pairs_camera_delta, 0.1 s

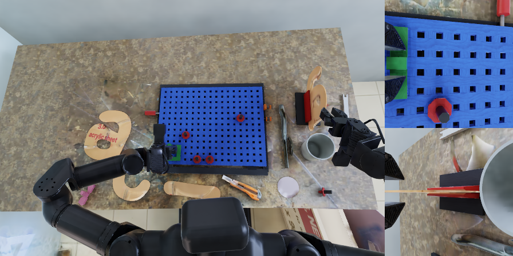R 546 -67 921, 12 -49 87, -99 -4 12, 30. L -111 94 1114, 11 -8 99, 99 1 -11, 36. Camera 1127, -9 -28 -95

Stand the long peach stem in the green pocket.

R: position x=+0 y=+0 z=+0 rotation rx=+0.0 ry=+0.0 rz=+0.0 grip=-1 | L: position x=-1 y=+1 z=-9 rotation rx=+0.2 ry=-0.1 rz=+0.0 grip=+1
